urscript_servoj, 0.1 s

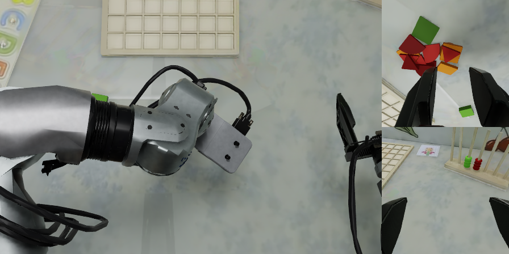R joints 5 -16 -24 -34 17 34 30, 275 -232 110, 93 19 -32, 20 -98 -1, 82. L joints -102 30 -97 -15 -24 60 -55, 233 24 54, 1 5 -100, -84 53 2, 32. Camera 151 5 686, 13 1 -99, 3 -100 0
servoj([0.0910, -0.2829, -0.4220, -0.5850, 0.3015, 0.5927, 0.5192]) # right
rq_move(0) # right
servoj([-1.7716, 0.5281, -1.6911, -0.2608, -0.4165, 1.0515, -0.9625]) # left
rq_move(156) # left

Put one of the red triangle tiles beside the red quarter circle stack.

servoj([-1.7207, 0.5210, -1.6312, -0.2461, -0.4609, 1.1501, -0.9186]) # left
rq_move(160) # left
